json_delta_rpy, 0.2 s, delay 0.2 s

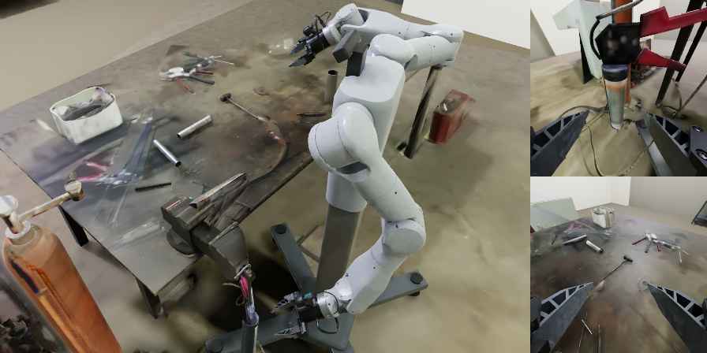R 360 -396 214, 75 31 -59, 39 -92 1, 82. L 76 358 -247, 75 50 -45, 52 -85 -7, 77. Camera -146 913 963, 30 -65 -70, -91 -42 0

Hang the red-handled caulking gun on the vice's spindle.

{"left": {"position": {"x": -2.7, "y": -1.4, "z": 1.2}, "grip": 0.94}}
